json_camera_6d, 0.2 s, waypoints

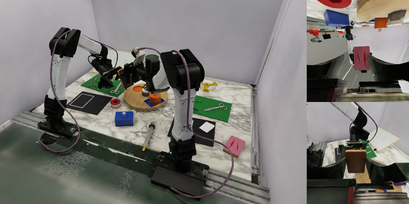R -138 -143 980, -77 -38 51, 63 -45 63, 66. L -184 -106 1024, 67 72 -20, 68 -48 55, 87. Camera 673, 0 -80 -59
{"right": {"position": [-0.138, -0.143, 0.980], "rotation": [0.005, -0.807, -0.591, 0.634, -0.454, 0.625], "gripper": 0.066}, "left": {"position": [-0.184, -0.106, 1.024], "rotation": [-0.298, 0.507, 0.809, 0.682, -0.480, 0.552], "gripper": 0.087}}

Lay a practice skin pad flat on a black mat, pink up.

{"right": {"position": [-0.138, -0.141, 0.981], "rotation": [0.005, -0.811, -0.585, 0.636, -0.449, 0.627], "gripper": 0.025}, "left": {"position": [-0.164, -0.122, 1.021], "rotation": [-0.269, 0.620, 0.737, 0.647, -0.451, 0.615], "gripper": 0.088}}
